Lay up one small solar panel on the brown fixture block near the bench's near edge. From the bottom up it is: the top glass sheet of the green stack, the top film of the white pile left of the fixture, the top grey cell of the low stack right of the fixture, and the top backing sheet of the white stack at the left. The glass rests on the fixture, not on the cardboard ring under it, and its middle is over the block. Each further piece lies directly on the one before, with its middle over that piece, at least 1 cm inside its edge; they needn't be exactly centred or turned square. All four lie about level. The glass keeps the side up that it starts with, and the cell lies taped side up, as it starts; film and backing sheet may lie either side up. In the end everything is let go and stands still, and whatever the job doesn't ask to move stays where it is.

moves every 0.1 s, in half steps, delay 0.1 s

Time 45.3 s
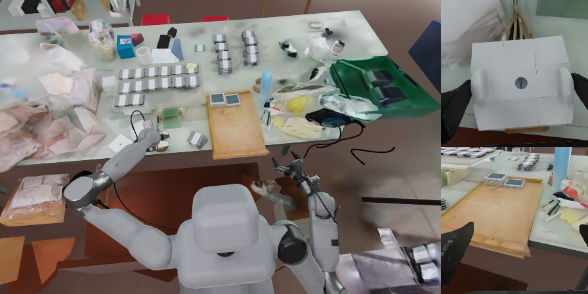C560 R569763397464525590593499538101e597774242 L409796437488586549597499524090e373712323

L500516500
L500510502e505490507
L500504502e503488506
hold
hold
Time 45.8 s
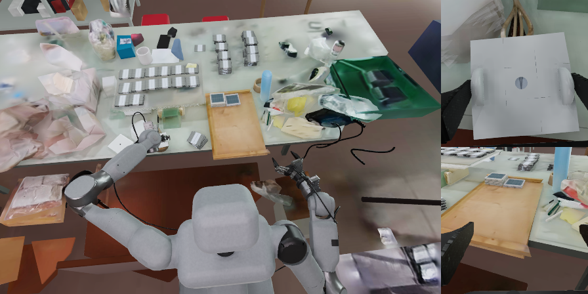C560 R569763397464525590593499538101e597774242 L409798437488587549597500524090e373711323

hold
L500498502500500500511
L500498502500500500511
L500498502500500500509
hold
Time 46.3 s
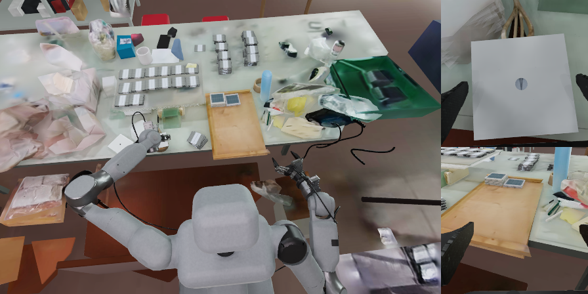C560 R569763397464525590593499538101e597774242 L409798437488586549597500524100e373711323

hold
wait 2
L500478498
L501454496
L505436478
L511434459
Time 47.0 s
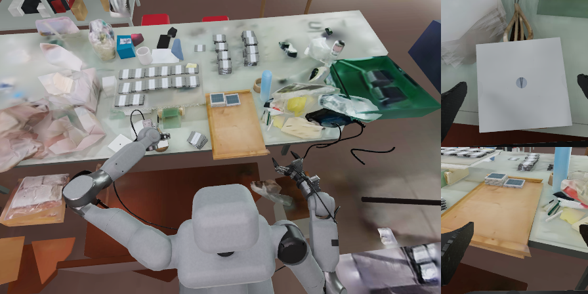C560 R569763397464525590593499538101e597774242 L409791435488587548597500525100e372709321

L516448456
L517460462
L509480477
L505492493
hold
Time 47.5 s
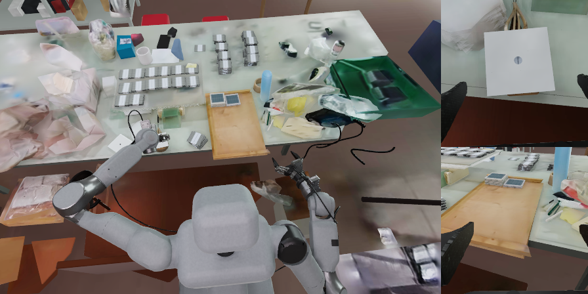C560 R569763397464525590593499538101e597774242 L411783427488587548597500524100e369706316

hold
hold
hold
hold
hold
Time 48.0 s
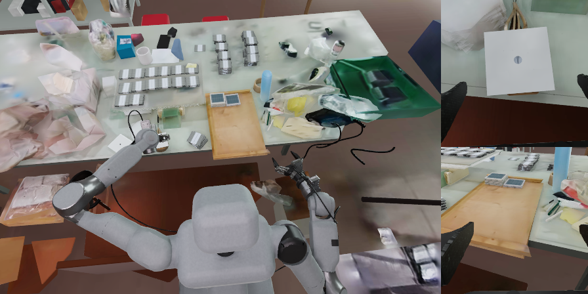C560 R569763397464525590593499538101e597774242 L411783427488587549597500524100e369706315

hold
hold
hold
hold
hold
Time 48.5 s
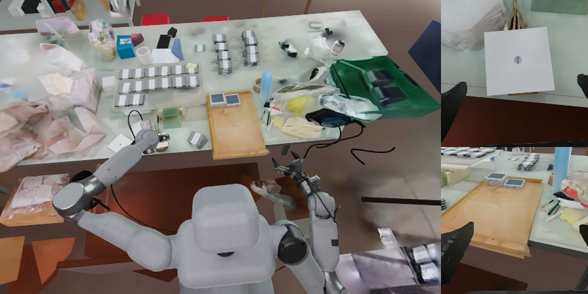C560 R569763397464525590593499538101e597774242 L411783427488587549597500524100e369706315

hold
hold
hold
hold
hold
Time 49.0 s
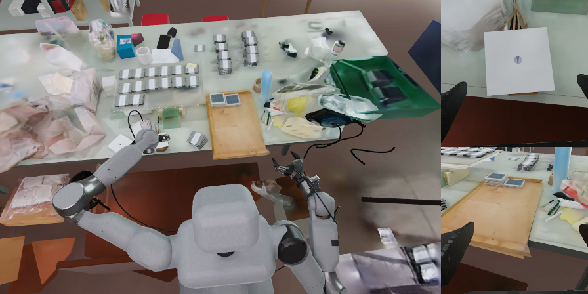C560 R569763397464525590593499538101e597774242 L411783427488587549597500524100e369706315

done
